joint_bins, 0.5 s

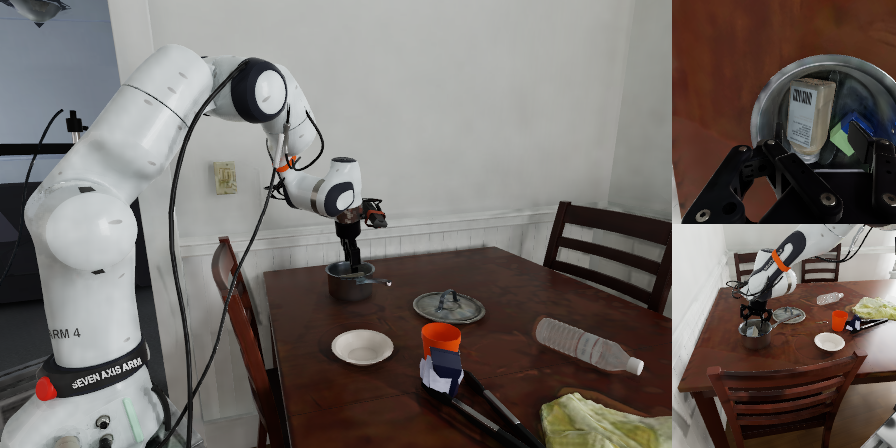R joints -3 39 14 -101 -1 155 -140, 712 139 94, 24 14 -96, -51 -83 -24, 66. Camera -110 -617 494, 69 69 -23, 70 -71 -3

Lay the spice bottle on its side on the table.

130 144 127 138 127 133 129 193
